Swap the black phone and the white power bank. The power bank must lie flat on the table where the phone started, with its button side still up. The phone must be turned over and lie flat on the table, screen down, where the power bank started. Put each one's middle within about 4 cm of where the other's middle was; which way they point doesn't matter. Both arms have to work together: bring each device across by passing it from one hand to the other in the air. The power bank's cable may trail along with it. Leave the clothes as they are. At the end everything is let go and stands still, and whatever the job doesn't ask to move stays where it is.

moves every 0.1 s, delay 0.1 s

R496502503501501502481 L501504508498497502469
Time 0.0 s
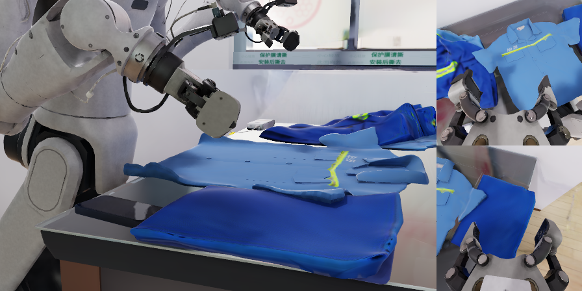C510 R509519417583556494494499400121e396515462 L552487609559561448433501426121e449492645

R492504505502502504481 L502508515497494503469
R489505508503502505488 L503514528494489505480e484491508
R488505510503502505500 L504518537492485507500e480487511
R485507512504503507500 L504526548491482510500
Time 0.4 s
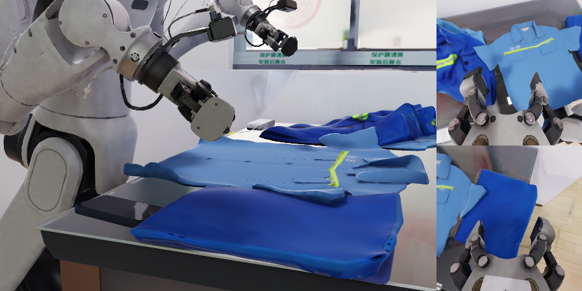C510 R505521419579561494491501400103e395515463 L553491617562560450442493419091e446491646

R482508514505503509500e485496493 L505527552489480511500
R479509517506503510500e481493489 L506528554488478511500e490490507
R475512517505504512500 L506527554488479510500e492486511
R474514519505504512500 L503529556491479511500
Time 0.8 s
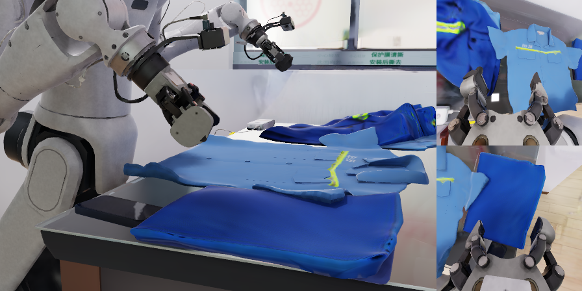C510 R497524425570571495485508401102e390514461 L556501638567562459471472409090e442488648

R474513520505504512500e481491488 L503528556492478510500
R474515520505505513500e478488482 L502527554494478509500
R473517519503504514500 L502527554496478508500e503494505
R475518520502504513500 L500527554499478507500e503493506
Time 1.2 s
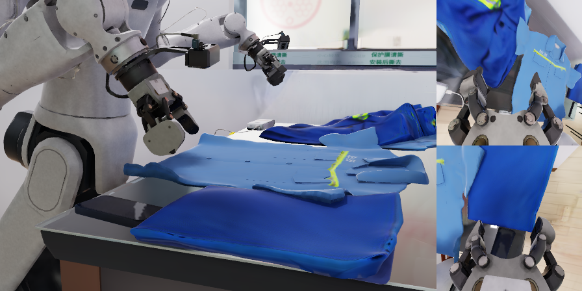C510 R486530433555583496475512404102e384510457 L557513661568568474506460409090e442486650

R476519521502504513500e479476464 L496530554501479508500
R475520519501503514500e481470455 L494530553503479508500
R475521517500502514500 L494528553504478508500
R478519516500502512500 L493528551507478508500
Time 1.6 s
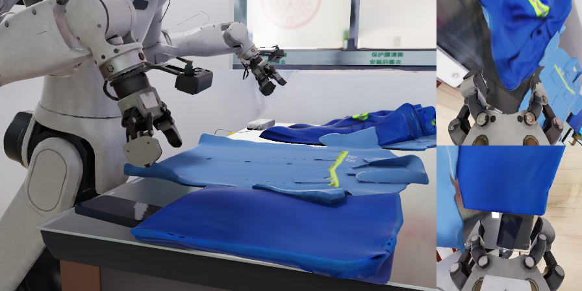C510 R477538441539592496465510407102e378503446 L555525684565576498539464415090e444484651

R480518516500502511500e501474466 L491528551509479508500
R482516514500501511500e505474466 L490528550510480507500
R483515511498501510500 L489528551511479507500
R486513509499502508500 L490526545511481507500
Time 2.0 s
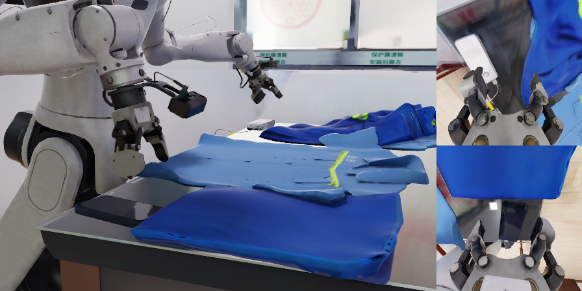C510 R469545448524597495460505408102e378494434 L551537707552581528568481429090e448484652

R488511509500501507500e510485481 L492523540510483507500
R490508506500501506500e510486482 L495519533507486506500
R492507503499501505500 L496515527506489504500
R495506503499501504500 L497510519505492503500
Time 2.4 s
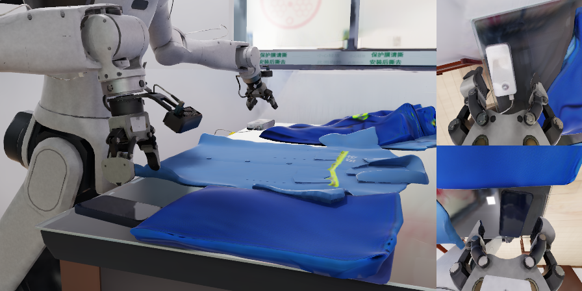C510 R464550452514599495457502410102e381489428 L547546723535580549584496446090e457484651

R495505504500501503500 L498508512503495502500
R497502501 L501502507
Re502495495 L501500502
Re502495495
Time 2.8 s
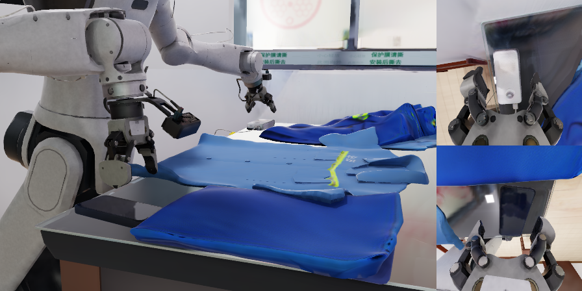C510 R462551453511599495456500410102e383488426 L546549728530579554587500452090e462483651

R501500498
hold
hold
hold
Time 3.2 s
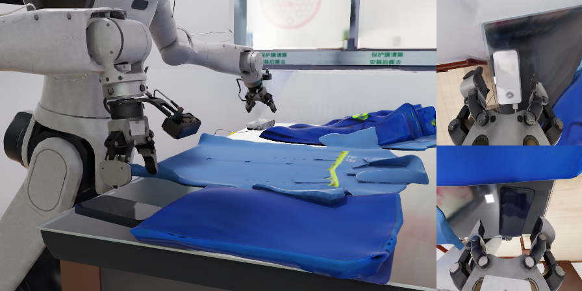C510 R462551453511599495456500410102e384488426 L546549728530578554587500451090e462483650

hold
R500507495500503500500 L498507499498500502500
R500515490500507500500 L496515497495501503500
R499519489500508501500 L495520496495501503500
R499520491500507501500e498503503 L496520497496501502500
R499520495500504500500e499503503 L498519498
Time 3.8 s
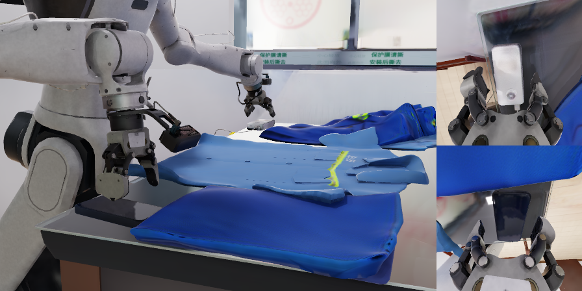C510 R463557449510599494449500414102e383489427 L545554727528582550587501450090e465483650

R498519498 L499518499
R498517501 L500516498
R499515502 L499515498
R499508501 L499509499
